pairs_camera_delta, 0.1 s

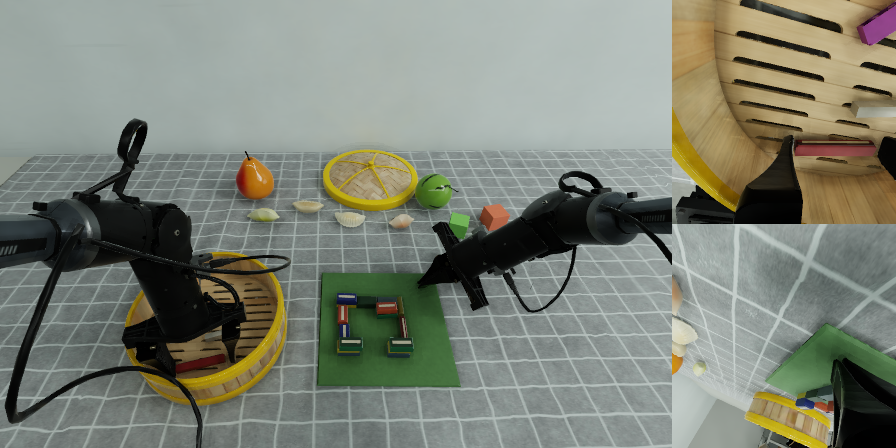R 151 99 611, -61 52 61, 31 85 -42, 0. L -186 185 500, 4 83 56, 96 -18 20, 74. Camera 507, 0 -73 -68

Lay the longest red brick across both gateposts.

R: position x=+0 y=+3 z=+0 rotation rx=-0.3 ry=+0.1 rz=-0.5 | L: position x=-2 y=+1 z=-1 rotation rx=+0.2 ry=-0.1 rz=+0.3 grip=+1
